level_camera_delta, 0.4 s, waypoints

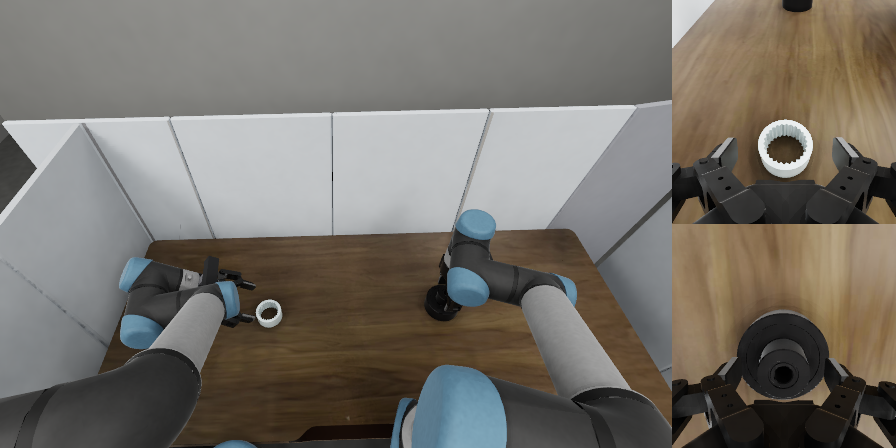R 285 846 481, 0 100 0, 1 0 -100, 74. L -228 827 450, 76 64 10, 14 0 -99, 85. Camera 912, -1 75 66, 100 1 0

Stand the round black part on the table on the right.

R500428501501500500511 L499500500500501500501
